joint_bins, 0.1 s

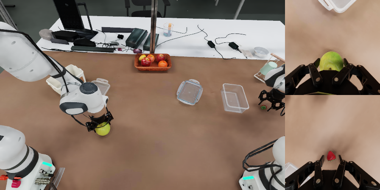R joints -16 23 -9 -133 8 155 22, 462 -761 24, -2 1 -100, -80 -60 1, 56. L joints -8 9 -36 -159 33 164 -110, 240 266 30, 2 2 -100, 60 -80 -1, 88. Camera -177 -4 857, 64 5 -77, 7 -100 0

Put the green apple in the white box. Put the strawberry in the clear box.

128 128 128 128 128 128 128 163 128 128 128 128 128 129 128 253
